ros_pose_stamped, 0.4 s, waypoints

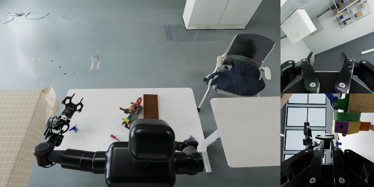R 308 101 127, 45 89 -1, 1 -1 -100, 15. L 465 455 280, 95 -31 1, 26 82 50, 61. Camera -134 13 1267, 54 -1 -84, 1 -100 2
right_pose: {position: {x: 0.3081, y: 0.1009, z: 0.1267}, orientation: {x: -0.691, y: 0.158, z: -0.168, w: 0.685}}
right_gripper: {position: 0.0153}
left_pose: {position: {x: 0.4648, y: 0.4546, z: 0.2798}, orientation: {x: 0.286, y: 0.644, z: 0.074, w: 0.706}}
left_gripper: {position: 0.0607}

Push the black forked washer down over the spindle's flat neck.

right_pose: {position: {x: 0.3201, y: 0.0970, z: 0.1147}, orientation: {x: -0.689, y: 0.164, z: -0.169, w: 0.686}}
right_gripper: {position: 0.0000}
left_pose: {position: {x: 0.4648, y: 0.4548, z: 0.2801}, orientation: {x: 0.287, y: 0.644, z: 0.073, w: 0.705}}
left_gripper: {position: 0.0611}
